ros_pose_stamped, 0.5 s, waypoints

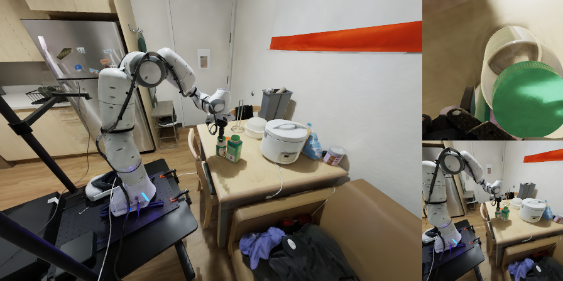R 578 43 145, 0 0 -100, 66 75 0, 88. Camera 62 -611 695, 45 69 -56, 84 -55 0
pose: {position: {x: 0.5783, y: 0.0425, z: 0.1451}, orientation: {x: -0.354, y: -0.935, z: 0.000, w: 0.001}}
gripper: {position: 0.0876}

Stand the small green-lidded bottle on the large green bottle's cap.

pose: {position: {x: 0.5758, y: 0.0430, z: 0.1496}, orientation: {x: -0.355, y: -0.935, z: -0.001, w: 0.000}}
